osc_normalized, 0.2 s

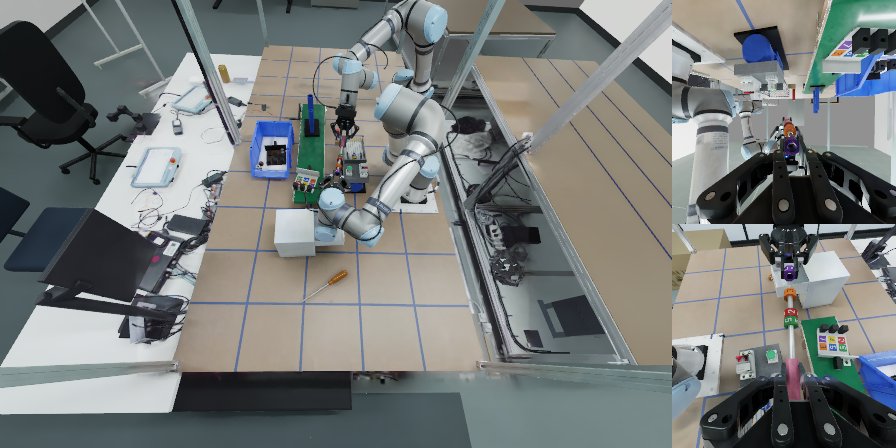R 397 284 265, 7 49 -87, 99 -14 0, 20. L 423 482 281, -13 -98 -13, 99 -14 0, 24. Camera 461 1142 1032, -4 -49 -87, -100 0 5

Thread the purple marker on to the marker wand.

[0.000, 0.000, 0.000, 0.000, 0.000, 0.000, 0.99, -0.003, -0.027, -0.011, 0.000, 0.000, 0.000, 1.00]
